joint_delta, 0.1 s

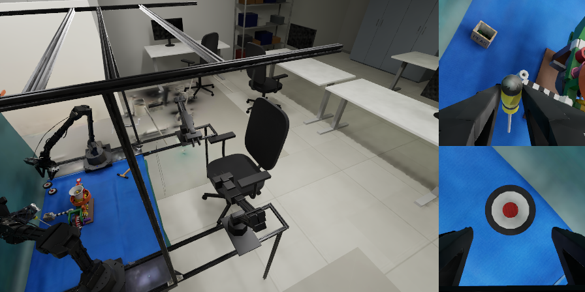R joints -70 -16 49 25 30 -47, 283 -317 125, 35 37 -86, 73 -68 1, 65. L joints 50 -10 23 -49 43 47, 245 113 266, 3 -77 -64, -90 -30 32, 16. Camera -346 1033 1182, -32 -70 -63, -91 42 0

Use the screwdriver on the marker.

R501508501496500507501 L464492453484489573484
